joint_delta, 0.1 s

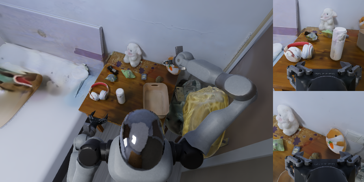R joints -115 -56 66 89 146 -28 23, 674 -223 341, 59 8 -80, 14 -99 0, 102. L joints 124 -74 -57 -132 -24 19 19, 340 297 147, 87 -20 -44, -21 -98 3, 102. Camera -113 9 1271, 50 2 -87, 2 -100 -1

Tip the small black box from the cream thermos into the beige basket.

L466493584528536453445500
